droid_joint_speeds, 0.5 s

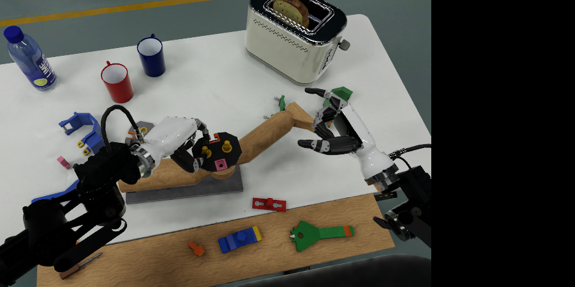R joints 5 -41 61 107 -50 -15 18, 407 -183 312, 18 85 49, 94 -30 17, 88, tips -59 105 179, -55 207 187, -64 126 142, -82 132 131, -102 138 120. L joints -61 28 -24 -96 74 -8 27, 429 -9 199, -19 -71 -68, 92 -37 12, 10, tips 20 129 183, 22 177 192, 28 136 142, 50 141 136, 71 145 129. Camera 98 30 867, 46 -8 -89, -17 -99 0

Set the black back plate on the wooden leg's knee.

[-0.17, -0.21, 0.27, 0.11, 0.08, -0.20, -0.01, 0.00, 0.000, 0.000, 0.000, 0.000, 0.000, 0.000, 0.000, 0.000, 0.000, 0.000, 0.000, 0.000, 0.000, 0.000, 0.000, 0.03, -0.23, 0.08, 0.15, 0.04, 0.11, 0.25, 1.00, 0.000, 0.000, 0.000, 0.000, 0.000, 0.000, 0.000, 0.000, 0.000, 0.000, 0.000, 0.000, 0.000, 0.000, 0.000]
